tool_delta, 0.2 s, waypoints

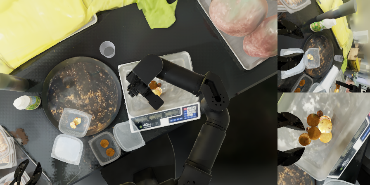R -3 1276 86, 1 100 -1, -71 0 -71, 52. L -457 1180 -248, 22 57 79, 96 0 -27, 43. Camera 1396, 0 100 5, 100 0 0

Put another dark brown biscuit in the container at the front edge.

R500501508500500500501 L500500500500500500501
